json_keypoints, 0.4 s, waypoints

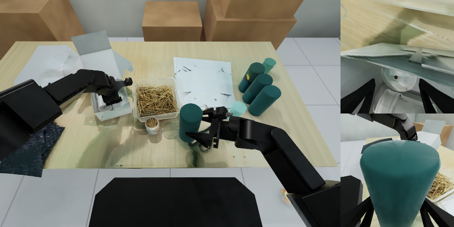R 434 -49 170, 29 92 -25, 95 -30 0, 65. L 653 279 37, 36 2 -93, -87 -37 -34, 67. Base. Camera 220 24 612, 50 -1 -86, 0 -100 1
{"right": {"points": [398.4, -160.0, 199.4, 393.3, -36.3, 169.7, 474.1, -62.0, 169.9]}, "left": {"points": [609.9, 276.0, 148.6, 615.4, 262.7, 21.8, 690.5, 294.4, 51.5]}, "base": [0.0, 0.0, 0.000]}

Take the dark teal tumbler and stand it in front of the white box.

{"right": {"points": [412.9, -140.0, 198.9, 406.0, -18.0, 169.9, 477.6, -36.4, 169.7]}, "left": {"points": [605.9, 270.8, 152.6, 611.1, 256.9, 25.8, 686.8, 288.2, 55.5]}, "base": [-0.7, -0.2, 0.001]}
